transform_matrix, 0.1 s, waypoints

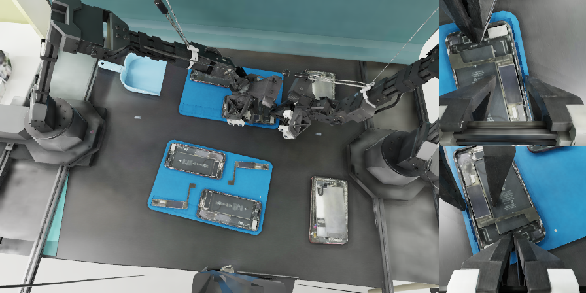R 133 -143 20, 30 70 -65, 92 -39 0, 0. L 114 -75 21, -8 -43 -90, -96 26 -4, 33. Camera -320 -8 778, 39 2 -92, 10 -99 2
right matrix: 0.256 0.919 0.299 0.133 0.599 -0.393 0.698 -0.143 0.759 0.000 -0.651 0.020; gripper: 0.000
left matrix: -0.252 -0.965 -0.075 0.114 -0.865 0.260 -0.429 -0.075 0.434 -0.043 -0.900 0.021; gripper: 0.033

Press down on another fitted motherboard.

right matrix: 0.262 0.922 0.283 0.132 0.620 -0.386 0.683 -0.145 0.740 -0.004 -0.673 0.017
left matrix: -0.261 -0.962 -0.084 0.109 -0.860 0.271 -0.433 -0.076 0.439 -0.041 -0.897 0.030; gripper: 0.019
